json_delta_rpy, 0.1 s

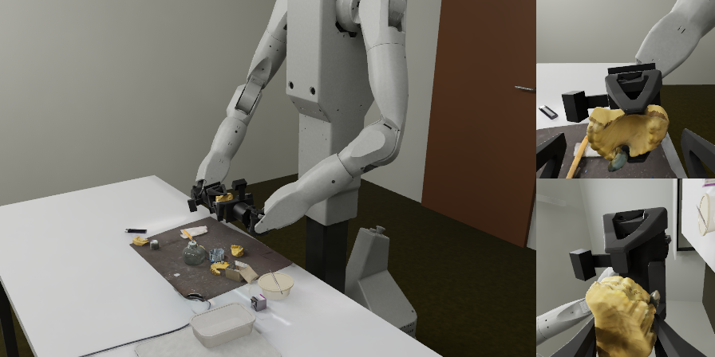R 409 -61 162, 7 97 23, -11 24 -96, 41. L 420 -35 167, -2 -100 0, -100 2 0, 88. Base. Head 0 57. Camera 1299 1518 901, -53 -78 -34, -83 56 0

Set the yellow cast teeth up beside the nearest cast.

{"right": {"grip": 0.31}, "left": {"position": {"x": 0.4, "y": -1.7, "z": -0.3}, "rotation": {"roll": 0.1, "pitch": 0.1, "yaw": 0.2}, "grip": 1.00}}
